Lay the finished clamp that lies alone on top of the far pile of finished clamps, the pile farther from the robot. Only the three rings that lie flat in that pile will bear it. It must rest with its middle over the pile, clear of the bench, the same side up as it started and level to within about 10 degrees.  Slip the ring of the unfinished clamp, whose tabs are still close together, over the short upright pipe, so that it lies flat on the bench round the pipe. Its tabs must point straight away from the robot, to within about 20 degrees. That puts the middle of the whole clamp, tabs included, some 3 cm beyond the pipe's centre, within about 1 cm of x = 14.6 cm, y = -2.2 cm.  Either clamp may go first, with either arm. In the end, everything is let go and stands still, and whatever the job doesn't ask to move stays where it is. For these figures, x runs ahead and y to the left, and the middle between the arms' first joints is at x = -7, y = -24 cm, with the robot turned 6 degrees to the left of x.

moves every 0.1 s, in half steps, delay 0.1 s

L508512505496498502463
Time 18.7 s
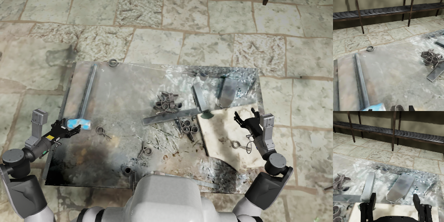C566 R591725352479528594598500522070e574752231 L402726336533558574591499460071e401729220

L515524509494496502463
L529538516490492505475
L535552520486488505494e502506508
L545556519486484503500e511516515
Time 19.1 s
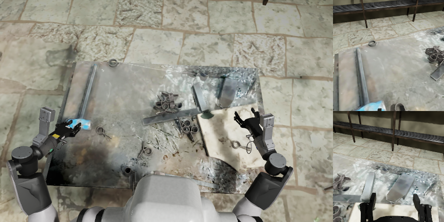C566 R591725352479528594598500522070e574752231 L406733339526564572594499466035e401729222

L543560517484480505500
L547556517486476503500
L541568509480470507500e458458507
L546578501478462505500e482488525
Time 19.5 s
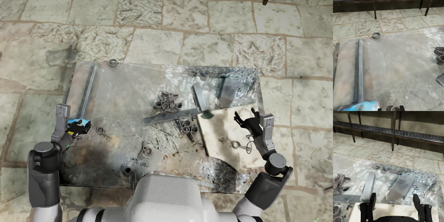C566 R591725352479528594598500522070e574752231 L412741343516569571598499480035e400728223

L550586497474456504500e503518544
L554590491474448504500e532548556
L557590484474444502500e542558565
L563592474472438500500e546558569
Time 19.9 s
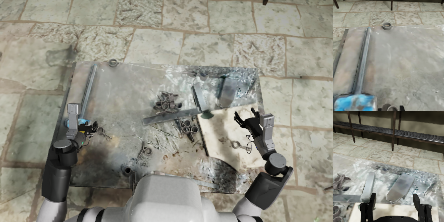C566 R591725352479528594598500522070e574752231 L416750345500574568600499501035e398728229

L566590466472434498500e483496585
L565586456474432496500e386362635
L553582443472434498500e361268687
L512578431472430506500e392238703
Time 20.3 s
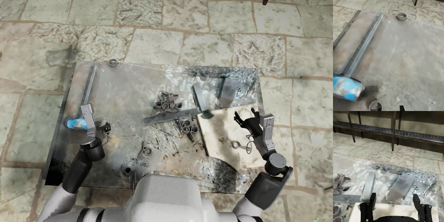C566 R591725352479528594598500522070e574752231 L433759346491578562596491526035e395724243

L467578418473416510500e448218726
L418574413473406514500e478230700
L370568410475398520500e495244671
L333554418480402525500e498274626
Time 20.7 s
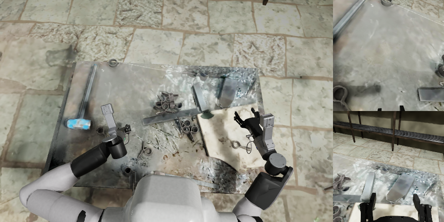C566 R591725352479528594598500522070e574752231 L453765343495584555594485531035e389706266

L311538434484410531500e497306586
L312520450492424531500e495342552
L342502468498442526500e496386526
L393492483501464518500e497432508
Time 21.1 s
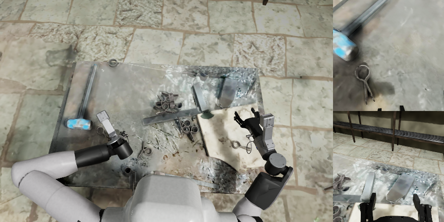C566 R591725352479528594598500522070e574752231 L434771334470586542578498562035e389689277

L462488502502490508500
L498496504
hold
hold
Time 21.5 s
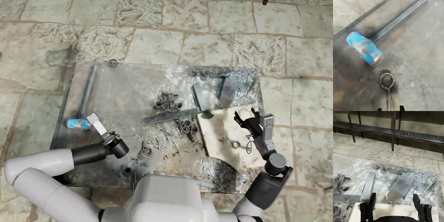C566 R591725352479528594598500522070e574752231 L430769335465584541576500565035e389683278

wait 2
L491514511
L485528519
L481538519
L483540517
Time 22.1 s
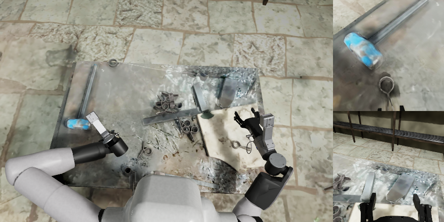C566 R591725352479528594598500522070e574752231 L428772338465584541575499566035e389684278

L485534513
L487530511
L492520506498498500491
L494514502498498500491
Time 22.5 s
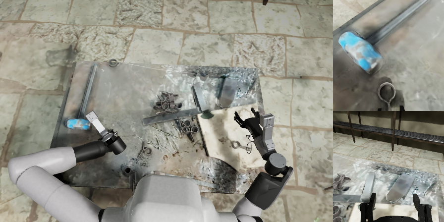C566 R591725352479528594598500522070e574752231 L425779340464584541575500566033e390685279

L500506504500500500468
L500502502500500500473
L502502500500500500486
L500502500500500500490
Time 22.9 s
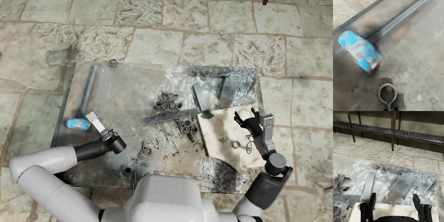C566 R591725352479528594598500522070e574752231 L424780341464584540575500566011e390686280

L500502500500502500490
L500500500500502500490
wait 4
L504492502498512498490
L508484505498524496490
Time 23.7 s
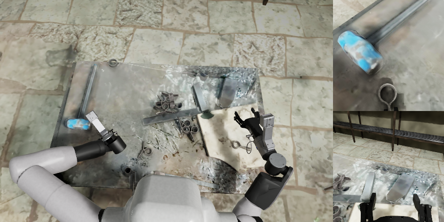C566 R591725352479528594598500522070e574752231 L425780341465584541576500565011e389685279

L513470509496542494490
L519462509492558495490
L522458507492568495490
L526458504492572495490
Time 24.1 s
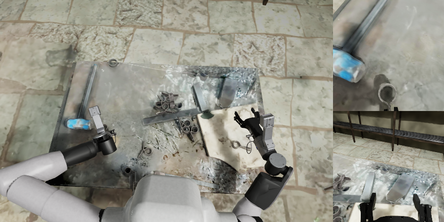C566 R591725352479528594598500522070e574752231 L429775342484588545594500533011e384682269

L526462496492572499490
L528464494492574499490
L531468490492576500490
L530470492494576502490
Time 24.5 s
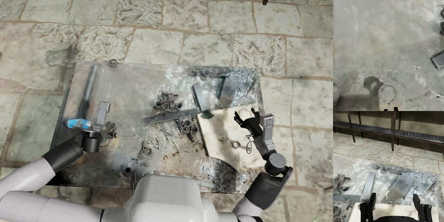C566 R591725352479528594598500522070e574752231 L437768339513592538595499469011e380680257

L533476484492578502490e500506496
L533478480492578504490e502506508
L534486472494582504490
L538488468494588504490
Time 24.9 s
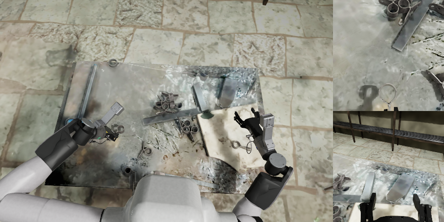C566 R591725352479528594598500522070e574752231 L443764336527593524569499428011e380680257

L540488461494592506490
L538490462496594506490
L534492462498588504490
L530496462500584504490e515502541
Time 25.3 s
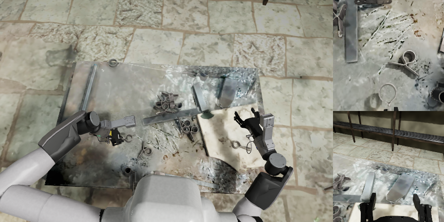C566 R591725352479528594598500522070e574752231 L452762326532595498503497400012e383678265

L530498460500584504490e517506543
L531502458500586502490
L527504456500588502490
L523504454498588502490
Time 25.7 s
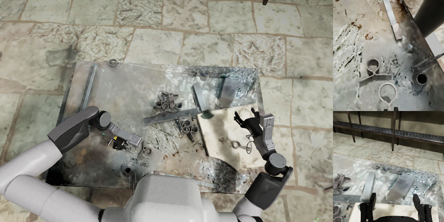C566 R591725352479528594598500522070e574752231 L457762317522596481443497418012e387677274

L517506455498588500490
L515508457500586500490
L509510457498588500490
L509508457498590500490e543466553
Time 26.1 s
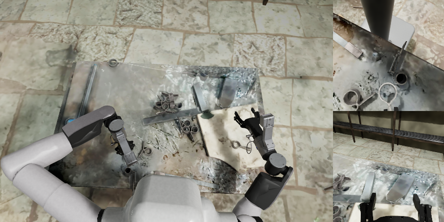C566 R591725352479528594598500522070e574752231 L460764308506595470405497469012e393675283

L502506466500584502490
L500506466498580502490
L498506474498560502490
L499504482498542500490
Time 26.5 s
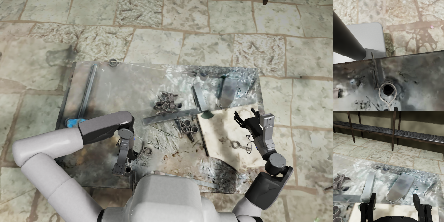C566 R591725352479528594598500522070e574752231 L459765302489595471403495523012e399671291

L499502490500522500490e517480511
L500500496500508500490e512480507
hold
hold
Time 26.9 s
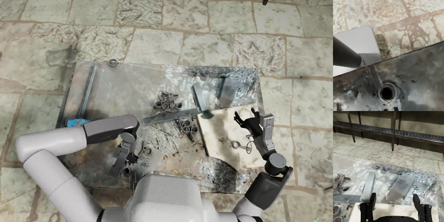C566 R591725352479528594598500522070e574752231 L459766300486595472405495532012e401669293

hold
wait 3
L502506502
L504512504
L502514502e519482513
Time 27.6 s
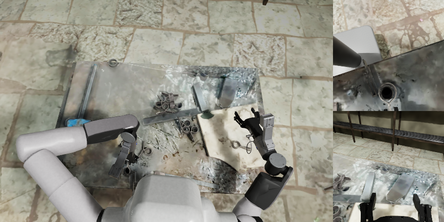C566 R591725352479528594598500522070e574752231 L459766301486595472406496533012e402669293

L502512502e521474513
L497508508
L499508508
L500510504494500502490e525486516
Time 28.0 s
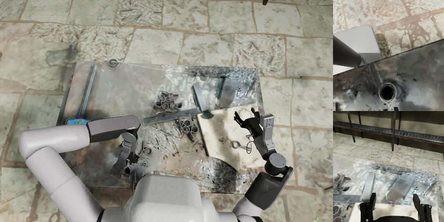C566 R591725352479528594598500522070e574752231 L460768302486595472406496533012e406666296

L500514502488500503490e536484524
L498520506476500505490
L498526506466500506490
L498520504478500505490
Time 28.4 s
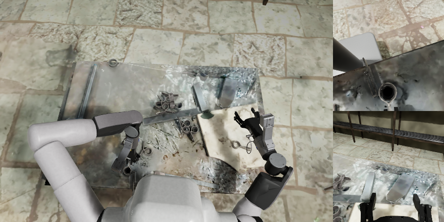C566 R591725352479528594598500522070e574752231 L460772302484589457406499533012e412666300

L496510502494498502490
hold
hold
hold
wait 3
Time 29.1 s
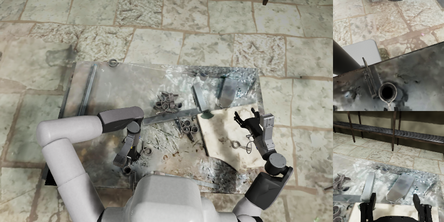C566 R591725352479528594598500522070e574752231 L460773302484588455405499533012e417668304

L500514500492500502490
L502528500484500503490
L502532500490502503490
L500528500
L502516500
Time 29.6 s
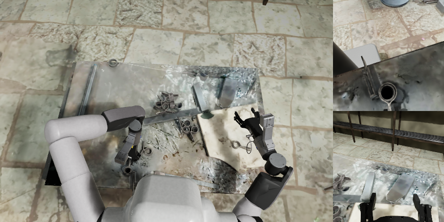C566 R591725352479528594598500522070e574752231 L460778302482584449406500533012e420672306

L502510500
L502506500500500500514
L502504500500500500514
L502502500500500500512
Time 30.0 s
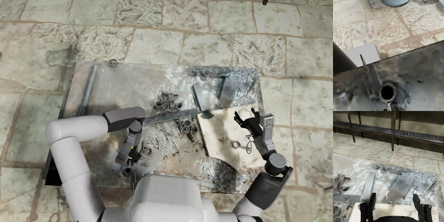C566 R591725352479528594598500522070e574752231 L460780302482584449406500533022e420673306

hold
hold
hold
L502486502500500500508
L502474502500500500508
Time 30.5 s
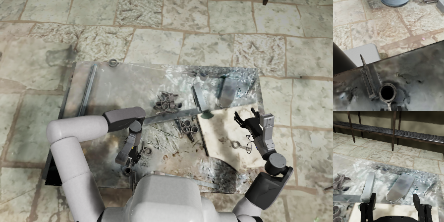C566 R591725352479528594598500522070e574752231 L460779302483584449405500533026e420673306

L502454508504488500527
L507442512506474500523
L514446527508458500514
L520456535508448500500
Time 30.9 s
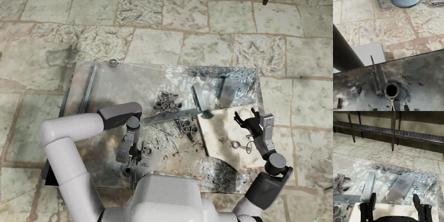C566 R591725352479528594598500522070e574752231 L462770304491585448402501519052e417666303

L525470545506440502500
L529480550506434502500
L529490552506428502500e456516475
L529496552504424502500e446528469
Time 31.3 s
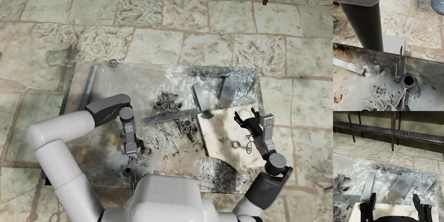C566 R591725352479528594598500522070e574752231 L469765314515588455406500467053e411662298

L531502542502424500500
L528506534502428500500
L517504521500446500500
L509504511500460500500e462528472
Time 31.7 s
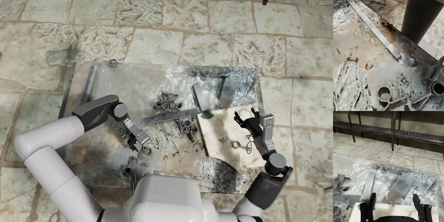C566 R591725352479528594598500522070e574752231 L475766322535588469433500426053e403666293

L504502506500480500500e473528480
L504500496
hold
hold
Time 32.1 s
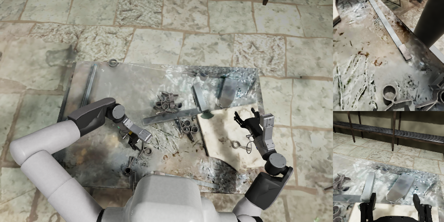C566 R591725352479528594598500522070e574752231 L475766323538588472440500420053e400669291

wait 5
L506506496500498502500
L513512491
L519522487
L519528485500498500500
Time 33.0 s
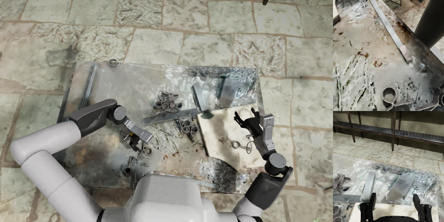C566 R591725352479528594598500522070e574752231 L477768322537589473441500419053e400670291

L519534483e500530506
L519538483e500536506
L519538485
L517536487
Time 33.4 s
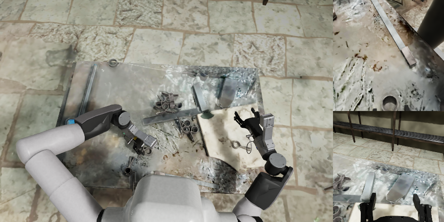C566 R591725352479528594598500522070e574752231 L480774319537589473442500419053e401674293

L513528491500500500493
L510522493500500500493
L504512498500500500460
L500506500500500500460
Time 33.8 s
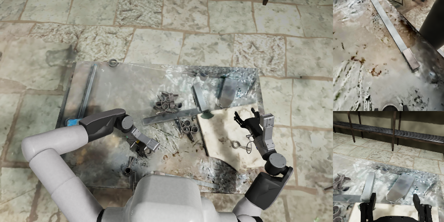C566 R591725352479528594598500522070e574752231 L483779317538589473442500419036e402677294

L500502504500500500465
L500502504500500500465
L498502502500500500465
hold
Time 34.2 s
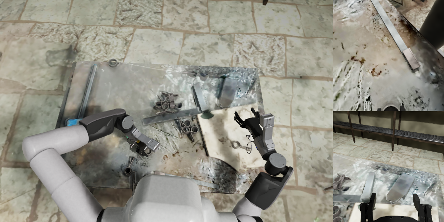C566 R591725352479528594598500522070e574752231 L483779317538588473441500419036e402677294

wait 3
L500486508500490500490
L503470516500480500490
L512450539502470500490
L518440559502462500490
L523442587502456498490
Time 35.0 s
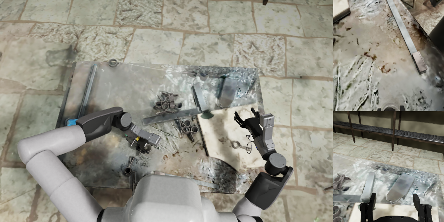C566 R591725352479528594598500522070e574752231 L484772324542589480460499408036e401675293

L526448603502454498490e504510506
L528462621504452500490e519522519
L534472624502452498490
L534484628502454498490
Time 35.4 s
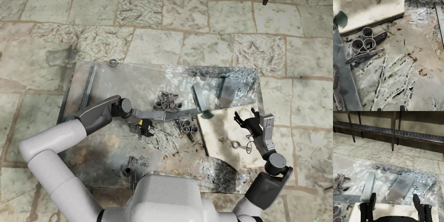C566 R591725352479528594598500522070e574752231 L488765344546589495490499401036e403676295

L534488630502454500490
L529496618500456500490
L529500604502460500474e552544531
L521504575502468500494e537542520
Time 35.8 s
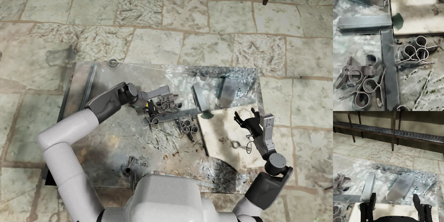C566 R591725352479528594598500522070e574752231 L493763369544589511523500403003e412680302

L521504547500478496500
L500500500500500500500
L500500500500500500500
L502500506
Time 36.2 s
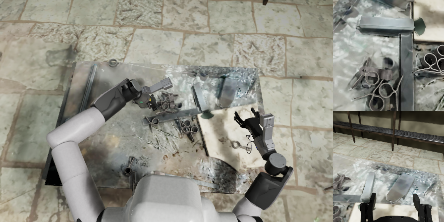C566 R591725352479528594598500522070e574752231 L495764376543589516533500406000e417685304

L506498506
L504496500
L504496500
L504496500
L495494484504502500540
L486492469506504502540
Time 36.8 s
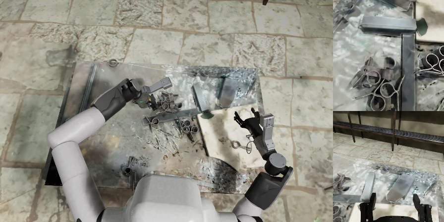C566 R591725352479528594598500522070e574752231 L495764376543589517534501406009e414685303

L472492444510508503540
L465490428514510503525
L461496418512510503512
L463498420512510503500
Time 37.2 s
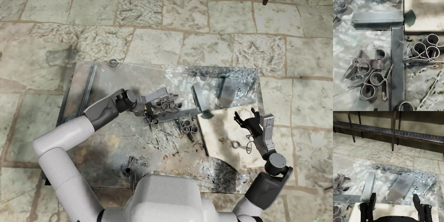C566 R591725352479528594598500522070e574752231 L489764365542588521529509405051e405684296

L472500438510508501500e448514445
L481502453508506500500e461516456
L492502474
L499498490
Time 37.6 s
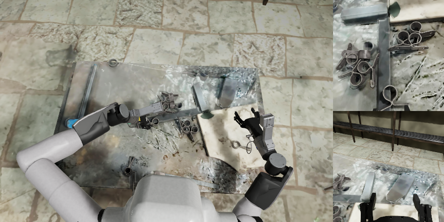C566 R591725352479528594598500522070e574752231 L483764354542587525524516404053e395685287

L504496500
L504496500
L502496500
L502496500
L502496500
L504496500
L504496500
L502498502
L502498502
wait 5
L508504505498500500500
L515512509496498500500
L521522509
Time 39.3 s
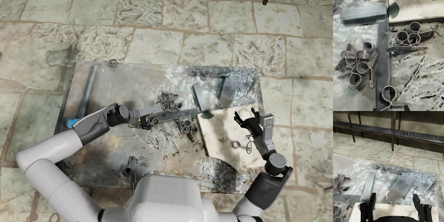C566 R591725352479528594598500522070e574752231 L484765355542587525525515404053e396686288

L521532511496498498500
L523538511
L521540511
L518542507
